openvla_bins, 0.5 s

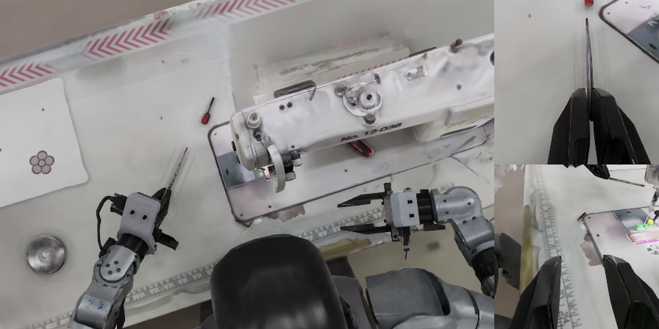R 160 84 829, -96 13 25, -9 -98 16, 30. L -139 51 870, 35 -68 64, 92 39 -9, 4. Camera 901, 0 -16 -99

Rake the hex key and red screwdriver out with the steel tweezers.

128 128 128 128 128 128 93 112 144 126 128 128 128 0
